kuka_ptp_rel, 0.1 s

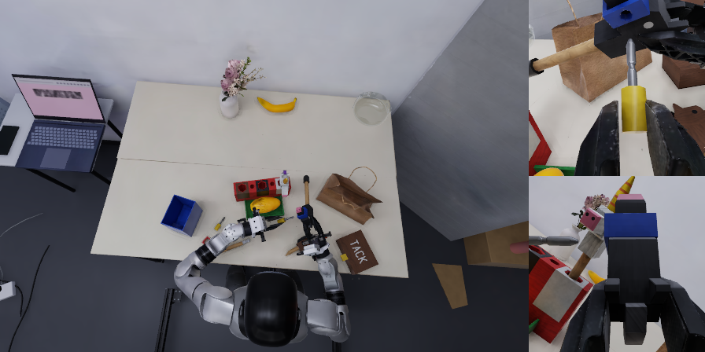R joints 9 -25 5 -15 -12 -30 2, 282 -115 164, 84 45 31, 21 -79 58, 26. L joints -30 48 -38 -16 -44 6 -24, 274 -22 145, 33 -94 -11, -94 -33 -8, 14. Camera 66 27 1124, 35 2 -93, 8 -100 1

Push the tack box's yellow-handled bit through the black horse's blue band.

R: GRIP(0.0)
L: PTP_REL {A1 -0.71, A2 -0.54, A3 -0.07, A4 0.23, A5 -0.17, A6 0.36, A7 0.16}
L: GRIP(0.0)
